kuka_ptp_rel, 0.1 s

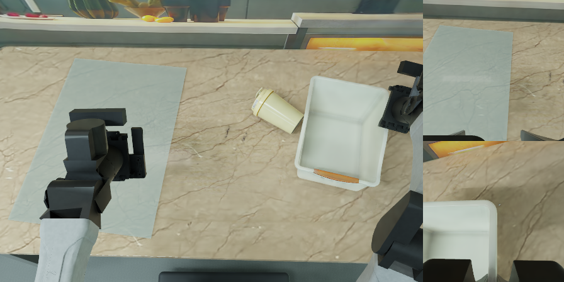R joints -23 119 109 -45 -8 -3, 473 -398 145, 59 -10 -80, -26 -96 -8, 8. L joints 1 71 71 -41 1 -1, 333 222 229, 75 0 -67, 1 -100 1, 74. Camera 23 17 898, 47 2 -88, 1 -100 -2

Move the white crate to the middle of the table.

R: PTP_REL {A1 -0.22, A2 1.00, A3 6.20, A4 -5.28, A5 -0.17, A6 -0.39}
R: GRIP(0.0)
